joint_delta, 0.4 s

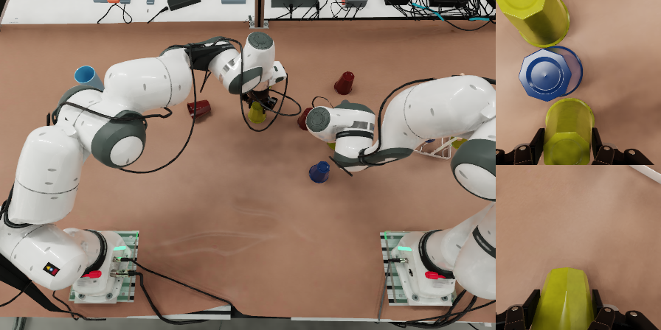R joints 50 21 -11 -136 -45 141 139, 416 -307 26, 25 -45 -86, -88 -48 0, 62. L joints -33 51 -16 -76 14 123 -28, 524 6 53, 0 0 -100, -42 -91 0, 56. Camera -52 24 1048, 33 2 -94, 0 -100 -2

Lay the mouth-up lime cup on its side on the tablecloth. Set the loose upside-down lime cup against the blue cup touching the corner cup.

R498495502497506497492526 L501495500494499501495532
